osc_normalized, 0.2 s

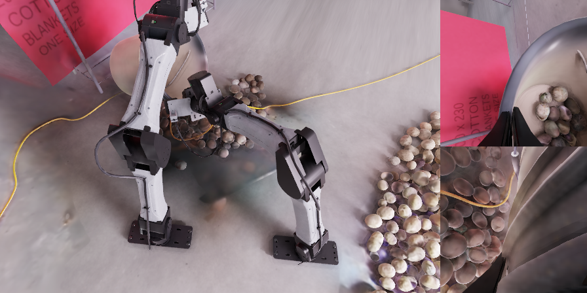R 413 200 198, 57 59 -57, 56 23 80, 8. L 520 243 405, 82 31 -48, -36 -38 -85, 5. Camera -124 42 848, 49 3 -87, 10 -100 2

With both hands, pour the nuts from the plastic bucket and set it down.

[0.056, 0.138, -0.141, 0.178, 0.113, 0.011, 1.00, 0.143, -0.008, -0.192, 0.184, 0.109, 0.018, 1.00]
